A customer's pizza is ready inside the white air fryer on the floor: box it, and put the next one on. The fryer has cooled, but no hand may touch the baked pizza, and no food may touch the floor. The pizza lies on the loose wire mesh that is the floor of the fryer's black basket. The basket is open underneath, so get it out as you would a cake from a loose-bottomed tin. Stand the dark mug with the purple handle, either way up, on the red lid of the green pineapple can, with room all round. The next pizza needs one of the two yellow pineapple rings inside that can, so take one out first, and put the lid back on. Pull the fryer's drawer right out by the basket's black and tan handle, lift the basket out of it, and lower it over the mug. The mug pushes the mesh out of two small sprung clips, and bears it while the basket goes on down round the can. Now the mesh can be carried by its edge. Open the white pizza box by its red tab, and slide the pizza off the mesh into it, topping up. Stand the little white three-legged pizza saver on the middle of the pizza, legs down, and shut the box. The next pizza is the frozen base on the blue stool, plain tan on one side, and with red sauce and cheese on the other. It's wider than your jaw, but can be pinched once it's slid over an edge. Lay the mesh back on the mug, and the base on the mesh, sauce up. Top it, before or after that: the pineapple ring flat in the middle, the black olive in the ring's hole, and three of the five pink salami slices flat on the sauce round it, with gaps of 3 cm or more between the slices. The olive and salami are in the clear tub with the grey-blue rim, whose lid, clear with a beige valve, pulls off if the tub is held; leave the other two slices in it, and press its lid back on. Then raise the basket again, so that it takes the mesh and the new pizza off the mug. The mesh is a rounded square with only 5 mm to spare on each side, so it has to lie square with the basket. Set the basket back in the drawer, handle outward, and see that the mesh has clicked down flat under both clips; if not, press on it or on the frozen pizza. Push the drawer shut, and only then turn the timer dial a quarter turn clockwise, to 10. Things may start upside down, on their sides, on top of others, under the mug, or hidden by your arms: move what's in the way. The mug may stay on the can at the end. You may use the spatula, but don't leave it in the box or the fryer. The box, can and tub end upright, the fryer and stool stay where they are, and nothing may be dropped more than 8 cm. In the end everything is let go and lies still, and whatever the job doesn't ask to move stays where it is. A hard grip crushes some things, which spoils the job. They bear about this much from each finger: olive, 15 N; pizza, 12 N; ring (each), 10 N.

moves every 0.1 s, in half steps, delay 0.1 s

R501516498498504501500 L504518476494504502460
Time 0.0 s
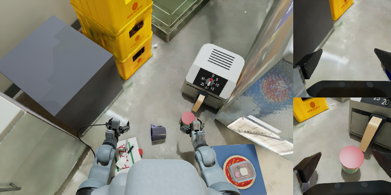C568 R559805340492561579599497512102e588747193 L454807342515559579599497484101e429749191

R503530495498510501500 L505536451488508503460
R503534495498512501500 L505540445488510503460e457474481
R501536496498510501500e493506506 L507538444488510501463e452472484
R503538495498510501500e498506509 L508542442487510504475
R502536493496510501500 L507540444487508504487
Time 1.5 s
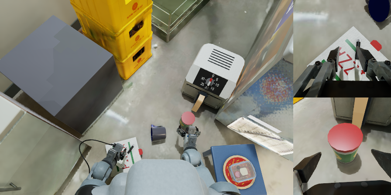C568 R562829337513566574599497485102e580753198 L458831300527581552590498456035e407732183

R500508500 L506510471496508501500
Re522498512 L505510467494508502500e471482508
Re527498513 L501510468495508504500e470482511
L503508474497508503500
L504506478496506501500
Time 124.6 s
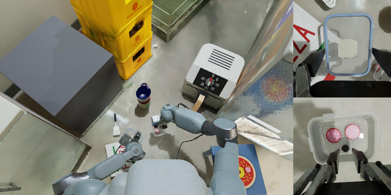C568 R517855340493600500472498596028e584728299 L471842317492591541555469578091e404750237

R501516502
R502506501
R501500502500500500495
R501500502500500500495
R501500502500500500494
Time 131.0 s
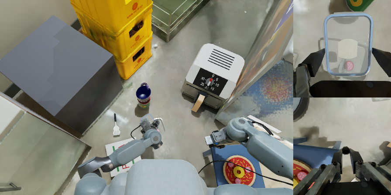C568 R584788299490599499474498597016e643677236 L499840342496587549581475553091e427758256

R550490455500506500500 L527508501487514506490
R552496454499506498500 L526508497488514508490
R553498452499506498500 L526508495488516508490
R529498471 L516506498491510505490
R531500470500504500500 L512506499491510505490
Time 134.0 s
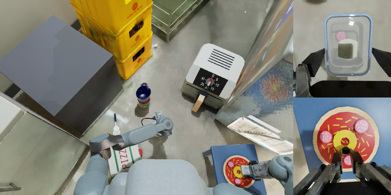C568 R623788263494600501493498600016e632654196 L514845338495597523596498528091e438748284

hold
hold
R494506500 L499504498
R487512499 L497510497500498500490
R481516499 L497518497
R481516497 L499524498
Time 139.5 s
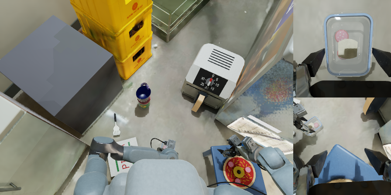C568 R598785300470590533577502564079e637665203 L529849294507597522596499473091e437749282

R472508554503534510500e515510539 L526498437499522498490
R470510554503532510500e516510548 L522502440499522498490
R472512556502532508500 L517508458500514500490
R473512558502534506500 L513512473500508500490e509514479
R472510564502532506500 L506520490e504514476
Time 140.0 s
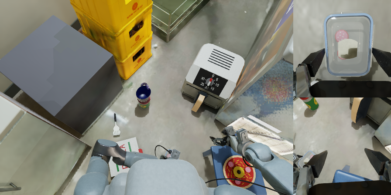C568 R592787315476586545593508535079e641669214 L534850281511597521591498459091e440751279

R472512564502530506500 L500522494
R486508539501518502500 L500514500
R491510540500518500500 L502504499
R492514558498528501500 L504500499
R487508549500518500500
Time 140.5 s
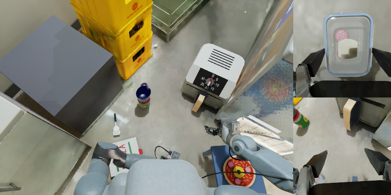C568 R587789328484585550599512511079e643674229 L534854281511597521591499458091e440753276

R493508550499518496500 Le498508486
R495514562497526497500 Le498508484
R489508563499520498500
R499512563496520495500
R501514568494524493500
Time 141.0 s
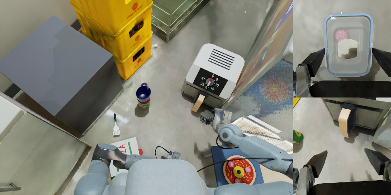C568 R584792342496587549599510491079e642680249 L535853280512597521591498458091e440754275

R496510576496522493500e475540582
R500512575496524493500e470542577
R499520569494524493500
R500516566496522493500 Le498508484
R504508545496514495500 Le498508484
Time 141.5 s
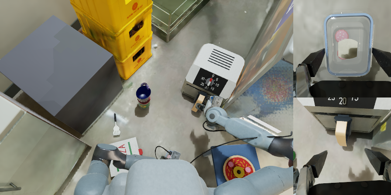C568 R582796359510589544595504470079e635688270 L535853281511597521591499458091e440754275

R504506536497512497500
R504508536497514497500
R500506537499512496500
R504506530499510496500
R505504524499508496500
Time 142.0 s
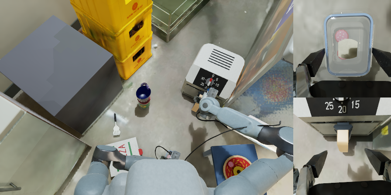C568 R582798368517590540591500459079e629691280 L535854280511597521591498458091e439754273

R504504520499506496500e487516512
R502502516499506498500e488516510
R501506512 Le498506486
R501506512498506499500 Le498506486
R501506512498506499500
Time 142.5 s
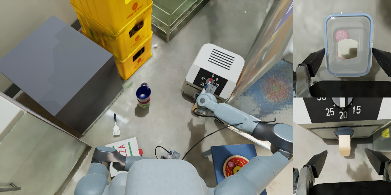C568 R582798372521590538589499455079e626694284 L535854280511597521591498458091e439755272

R500504508
R505502503
R502502499
hold
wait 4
R508528512 L500500500500500500514
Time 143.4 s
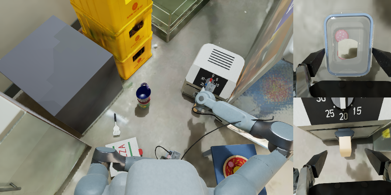C568 R582798374522590537588498453079e624695286 L535854280511597521591498458091e439755271

R515554525 L500500500500500500510
R517546516 L500500500500500500509
R519546515
R516556527
R515544515
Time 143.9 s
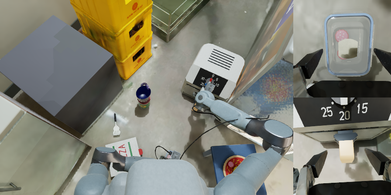C568 R584809379521590538588499453079e621699289 L535854280511597521591498458100e439755271

R519544517 L501474502
R516554529 L501450502
R515546517e480534504 L507458502e489502491
R521546515e482536501 L502468508500492492460e478504481
R517556524 L490472509499482490460
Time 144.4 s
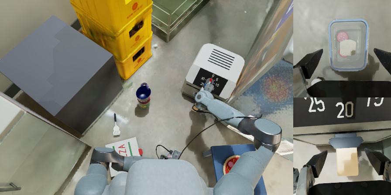C568 R587821384522590537589498453079e615706292 L534847281512597521591498459095e437755270

R517552522 L485474521500474485460
R519538517 L486480525501472481460
R516530514 L481488528500470479471
R511530509 L480490526500468479484
R509518504 L479490529500466479500
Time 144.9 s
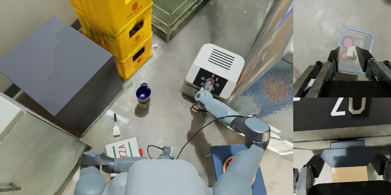C568 R590831389522590537588498453079e609712294 L530842288520595525597484482032e425754265

R506506500 L480490526498468480500
R504502499499498498460 L479490529500468479500
R504502499499498498460 L481490528500466479500e464498454
R503504497499500498460 L478490527498468480500e467498451
R501504498500500500460 L479490529500468479500
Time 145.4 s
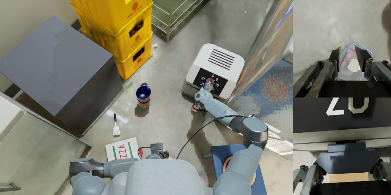C568 R590832390522590537588498453060e608713295 L524840296529590533593466511030e414753256

R501502498500500500460 L476492532501466481500
R501502498500500500460 L478492527499466482500
R501504498 L479490529500466479500
R501504498 L479492529500468479500
L478494525499470482500
